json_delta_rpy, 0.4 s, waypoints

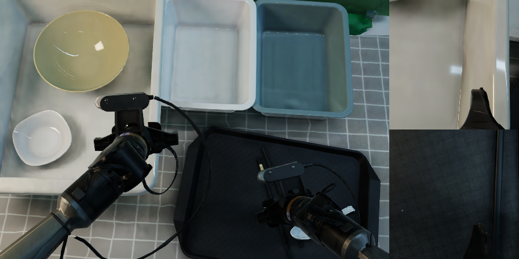R 245 -129 52, 28 11 -95, 35 -94 0, 55. L 329 161 206, 57 4 -82, 14 -99 5, 33. Camera 14 36 1015, 37 3 -93, 8 -100 0

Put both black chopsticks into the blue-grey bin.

{"right": {"position": {"x": 9.6, "y": -0.4, "z": -41.9}, "rotation": {"roll": 0.3, "pitch": -0.5, "yaw": -0.2}, "grip": 0.54}, "left": {"position": {"x": 0.2, "y": 0.4, "z": 0.0}, "grip": 0.34}}
